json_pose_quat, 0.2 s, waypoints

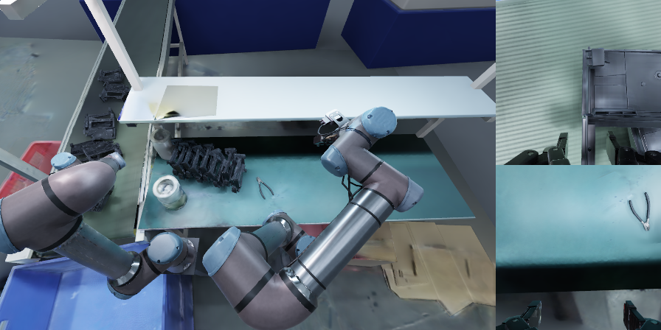R 372 -347 419, 48 -2 -88, 1 100 -1, 88. L 294 733 37, 0 2 -100, 1 100 2, 45. Camera -127 -23 1032, 53 -1 -85, 3 -100 2
{"right": {"position": [0.372, -0.347, 0.419], "rotation": [0.248, 0.005, 0.969, -0.007], "gripper": 0.088}, "left": {"position": [0.294, 0.733, 0.037], "rotation": [0.001, 0.004, 1.000, 0.012], "gripper": 0.045}}

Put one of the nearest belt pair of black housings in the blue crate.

{"left": {"position": [0.293, 0.732, 0.032], "gripper": 0.005}}
